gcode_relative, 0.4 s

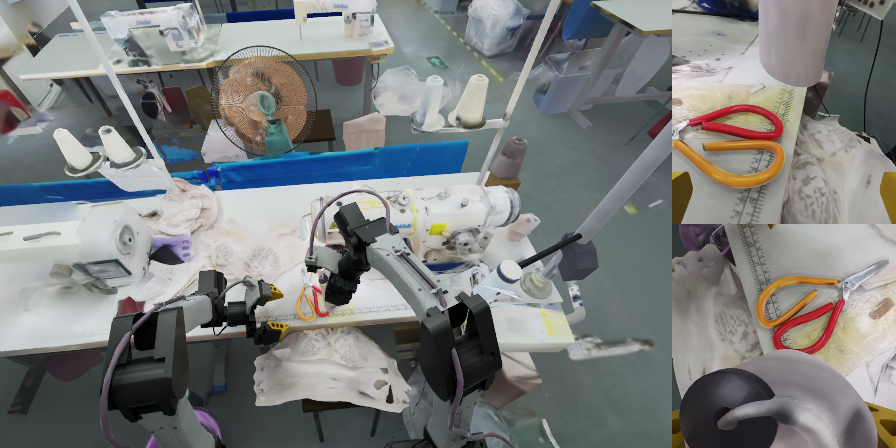R 353 -37 154, 9 41 -91, 96 -28 -3, 59. L 331 98 85, 14 -93 -33, -96 -21 18, 94. Camera -52 -22 871, 64 -4 -77, -8 -100 -2

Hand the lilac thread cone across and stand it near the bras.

T1 G91 G1 X-1.1 Y15.0 Z-6.8 A0.3 B0.0 C5.2 S35.3
T2 G91 G1 X4.8 Y-39.6 Z-11.6 A-4.9 B-4.5 C-6.1 S94.0
